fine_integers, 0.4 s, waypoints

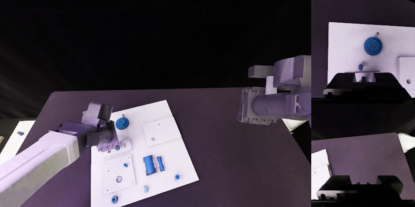R 362 -315 169, 56 -11 -82, -18 -98 1, 21. L 347 142 33, 37 -2 -93, 21 -97 10, 9. Camera 166 -20 565, 58 -2 -81, -7 -100 -3
36156,-31462,16901,29294,-2644,9207,2121,34682,14178,3314,30059,3467,5782,938

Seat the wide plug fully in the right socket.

36171,-31444,16923,29294,-2643,9209,2090,34546,14232,3373,30090,3485,5669,2565
